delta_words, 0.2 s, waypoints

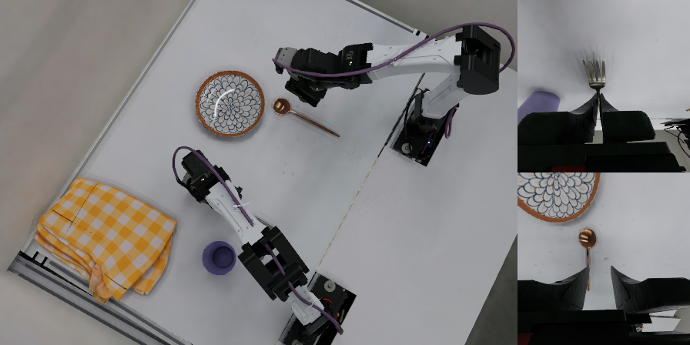R 114 1126 420, -46 87 20, 40 0 92, 42. L -78 1196 119, 1 100 -2, 50 2 87, 6. Camera 1224, -1 98 17, 100 1 0

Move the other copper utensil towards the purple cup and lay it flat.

R open 1 L left 9 down 9 tipaway 1 cw 1 tipleft 1 close 6
